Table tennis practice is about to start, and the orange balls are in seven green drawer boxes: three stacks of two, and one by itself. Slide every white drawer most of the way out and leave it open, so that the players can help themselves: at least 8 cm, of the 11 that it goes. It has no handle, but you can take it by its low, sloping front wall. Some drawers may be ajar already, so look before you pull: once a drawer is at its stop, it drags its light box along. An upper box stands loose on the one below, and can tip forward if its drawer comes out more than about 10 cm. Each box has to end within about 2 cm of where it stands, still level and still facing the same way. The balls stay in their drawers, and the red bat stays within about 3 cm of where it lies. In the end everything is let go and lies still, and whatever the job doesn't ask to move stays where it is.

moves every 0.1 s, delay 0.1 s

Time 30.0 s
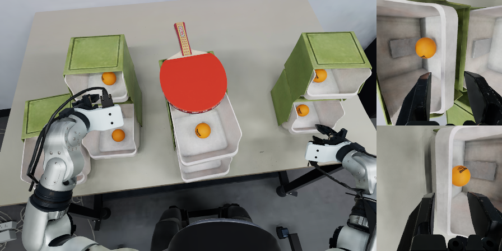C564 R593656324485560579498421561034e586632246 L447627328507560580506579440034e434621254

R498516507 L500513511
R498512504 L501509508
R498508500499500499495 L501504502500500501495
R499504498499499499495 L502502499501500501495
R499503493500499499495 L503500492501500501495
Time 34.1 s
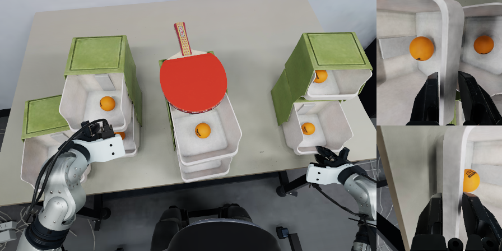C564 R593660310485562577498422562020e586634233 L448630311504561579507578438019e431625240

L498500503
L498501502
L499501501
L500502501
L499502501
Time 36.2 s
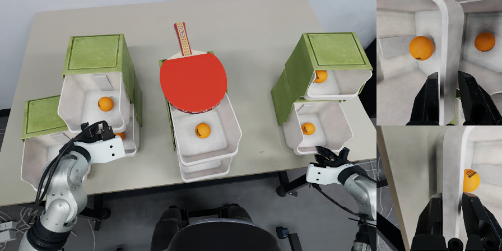C564 R593660310485562577498422562020e586634233 L448631310502560580507580440020e432625239

hold
hold
hold
hold
hold
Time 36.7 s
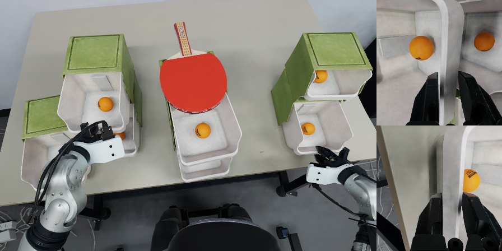C564 R593660310485562577498422562020e586634233 L447630310502560580508579440020e431625239

R500499499500500500521 L501500500500500500521
R500498498500500500521 L501500499500500500521
R501494495501500500513 L500501497499500499513
R502488493 L499501495
R505478489502501500500 L499498491
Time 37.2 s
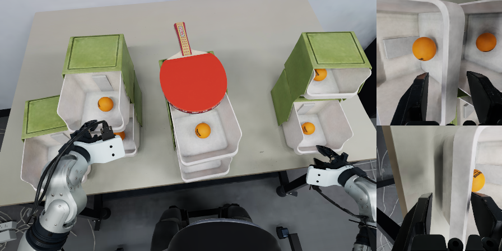C564 R593661308486563576497423564039e587634232 L448629310502559581507580441040e431625239

R507469486502502499500 L500496489
R511453491503505497500 L500492485
R513441498504508495500 L500489482
R510437517505511494500 L500488480
R505441531504512494500 L500488481e497491487
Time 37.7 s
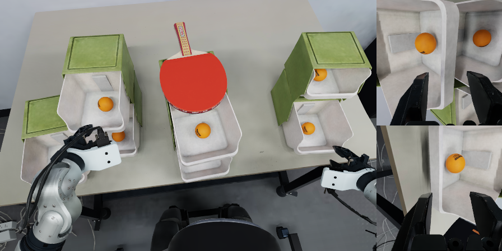C564 R597646304494564577497423564040e589629228 L447625305502559580506580441040e431624236

R495451543502511495493 L500492485e496489488
R489462544500510496493 L500494489
R486473537498508497495 L500496495
R487479529497506497500 L500500497
R491486518497504498500 L499504498e498492494
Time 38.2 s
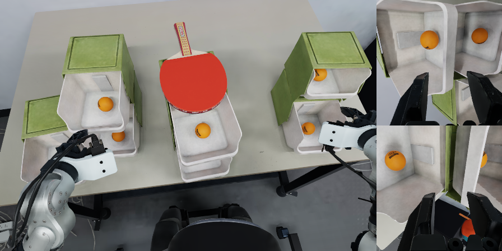C564 R593625322507560579500420561033e591622243 L448621300502558581506581442040e430622233

R494489512498503498500 L499505498e498491494
R499494505 L499504499
R501495503
R503497501 L499502500
R503495501 L499503499
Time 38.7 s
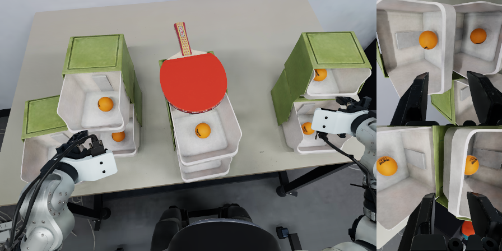C564 R590623326510563577500423564033e590619250 L448621299503559581507581441040e430620231

R502494501 L499503499
R502494501
R502495501
R501496501
R501497501
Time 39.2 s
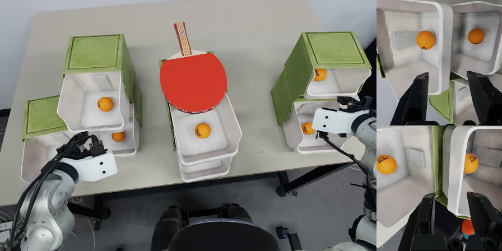C564 R590622326511563577500422563033e590619250 L448622299503560580507580440040e430620231

hold
hold
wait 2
R500504507
R501507514
R501515521
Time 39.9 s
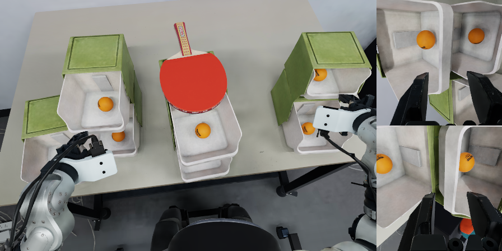C564 R591621328511561578500421561033e590619251 L447622299503560580507580440040e430620231

R502521523
R501522520
R501519516
R500514511
R499510508
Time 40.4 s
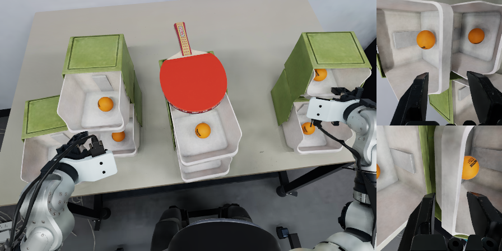C564 R592627337511561578500421562033e587620257 L447622299503560580507580440040e430620231

R498506502499500500495
R497504498500500500495
R497502491500499500495
R498501487500499501495
R499499481500500501495
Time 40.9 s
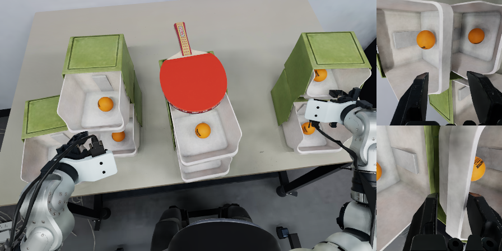C564 R592629336512561578500421562027e587621256 L447622299503560580507580440040e430620231

R498500477500500501495
R498500473500500501495
R498500471500499502495
R498499471500499502495
R497497472500499501495
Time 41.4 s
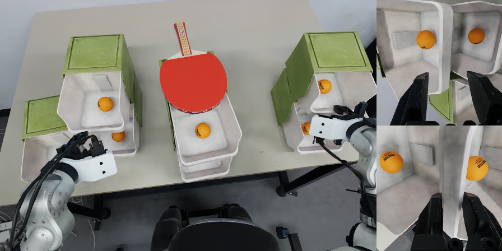C564 R593630324512562578500422562018e590623245 L447622299503560580507580440040e430620231

R497495475501500501495
R497494477501499501495
R498493484502500501495
R498493489503499501508
R498494496503500501500
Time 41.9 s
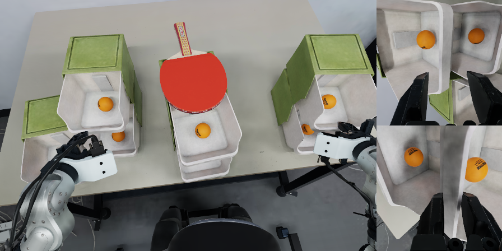C564 R593630314512564576500423564018e592624237 L447622299503560580507580440040e430620231

R499494499
R499496501
R500497501
R500497501
R500497501
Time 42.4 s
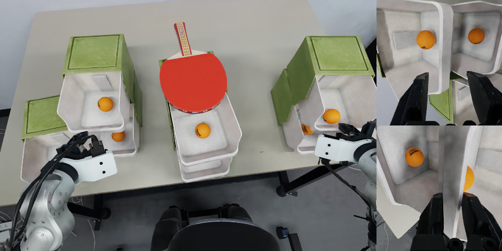C564 R592629314512563577500423563019e592624236 L447622299503560580507580440040e430620231

R500497501
R499498501
hold
hold
R500500500500499500508
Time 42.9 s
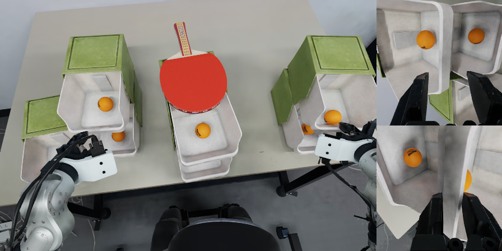C564 R592629314512562577501422562019e591624236 L447622299503560580507580440040e430620231

hold
hold
hold
hold
R500500499499500500490
R500498499
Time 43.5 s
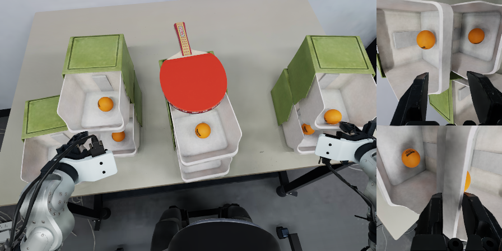C564 R592628314511561578501421562019e592624236 L447622299503560580507580440040e430620231

R500497499
R500497500
R501498501
R501498503
R501498505501499500490
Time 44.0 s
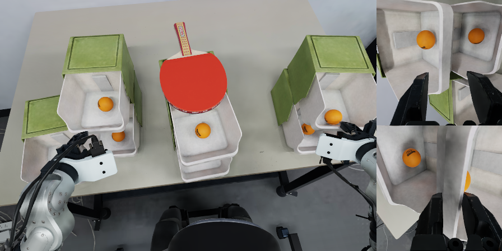C564 R592628314511562577501422563019e592624236 L447622299503560580507580440040e430620231

R500499506501497499490
R500499507501497499490
R500499508500496499490
R500498507500497500490
R500499505
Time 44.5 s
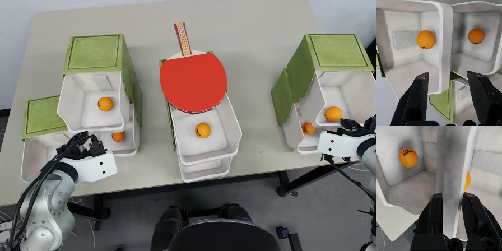C564 R593628316509562578499422563019e592623238 L447622299503560580507580440040e430620231

R499500503
R499501502
R499502501
R499503501
R499503501
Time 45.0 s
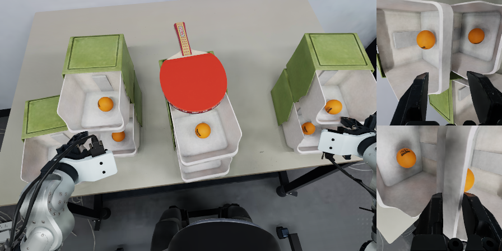C564 R593628317508562578499422562019e592622239 L447622299503560580507580440040e430620231

R498503501
R498502500
R498502500
R499502500
R499502500
R499502500
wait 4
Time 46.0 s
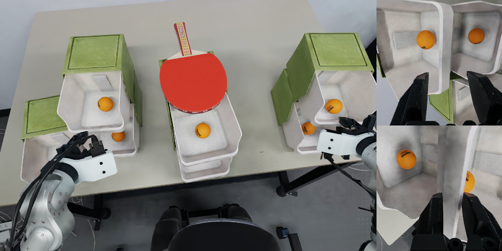C564 R593628317508562578498422562019e592623239 L447622299503560580507580440040e430620231

R500501500500500500508
hold
R500501498
R500501496
R500501492
R500500490
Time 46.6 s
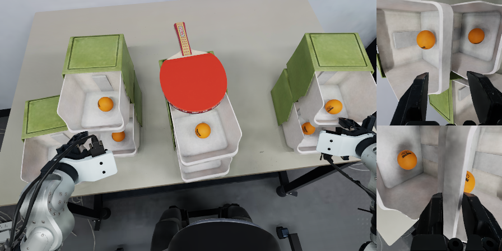C564 R593629317507562578498421562019e592623238 L447622299503560580507580440040e430620231

R501499490
R501499492
R501498495
R501497497
R501497499
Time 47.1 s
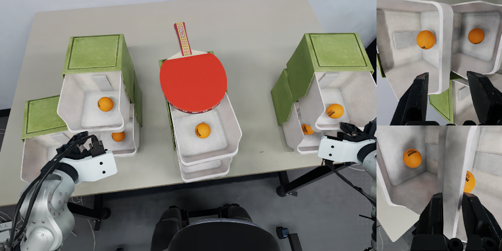C564 R593629314508562578498422562019e592624236 L447622299503560580507580440040e430620231

R501497499
R501498499
R500498499
R501498500
R501498500
R501498500
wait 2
R500498500501500500521
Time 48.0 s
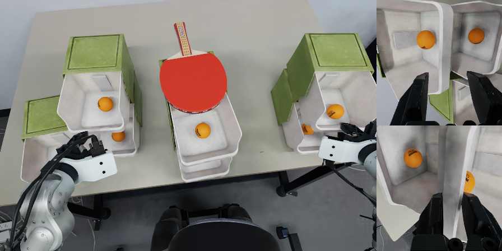C564 R593629313508562578498422563019e592623235 L447622299503560580507580440040e430620231

R500498499501500500521
R499500495498500500513
R499500493
R499496488
R499493484
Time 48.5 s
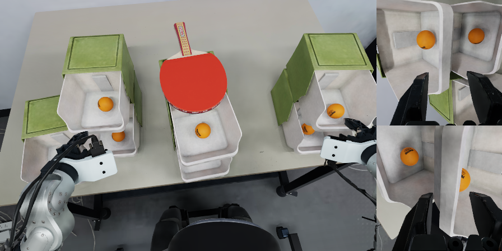C564 R593626312508561579498421561039e592623234 L447622299503560580507580440040e430620231

R498487479
R498484476
R498486479
R499490484
R499497491e501495490
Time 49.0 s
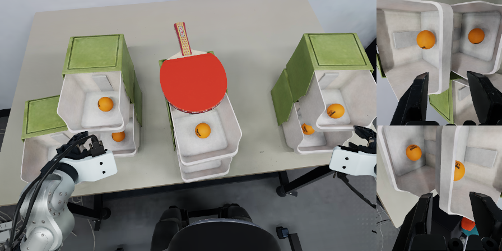C564 R593620304509561579497421561039e592622230 L447622299503560580507580440040e430620231

R500503495e501495492
R499504498
R500503499
R500505499
R500505499
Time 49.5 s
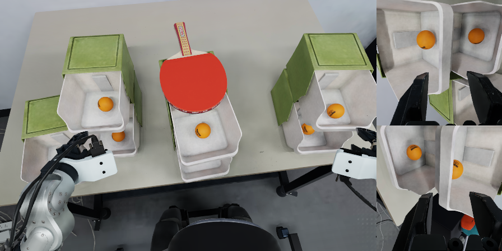C564 R592618303508561579498421561039e593621228 L447622299503560580507580440040e430620231

R500505499
R500504499
R501503499
R501502499
hold
hold
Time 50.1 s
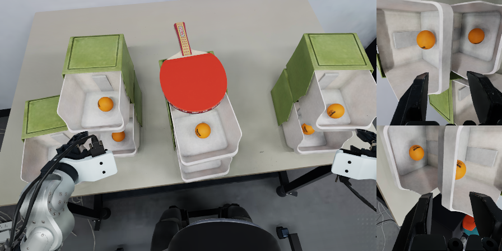C564 R592619303508562578498421562039e592621228 L447622299503560580507580440040e430620231

hold
hold
hold
hold
hold
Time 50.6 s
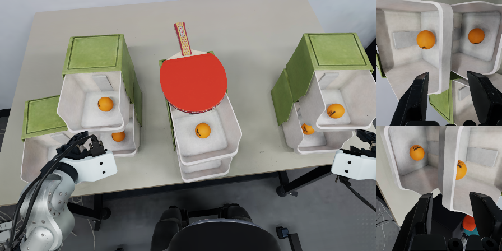C564 R592620303508562578498422562039e592621228 L447622299503560580507580440040e430620231

hold
hold
hold
hold
hold
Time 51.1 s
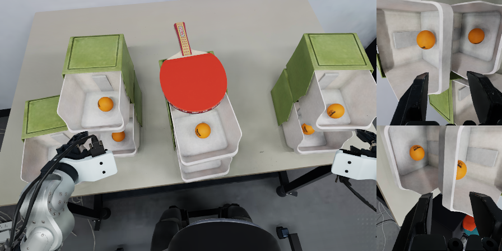C564 R592620303508562578498422562039e592621228 L447622299503560580507580440040e430620231

hold
hold
hold
hold
hold
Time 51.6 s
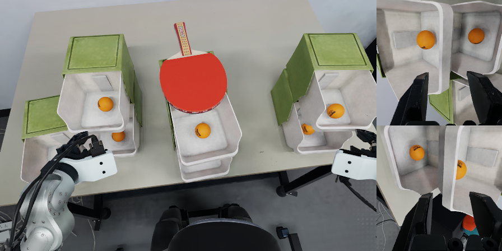C564 R592620303508562578498422562039e592621228 L447622299503560580507580440040e430620231

done
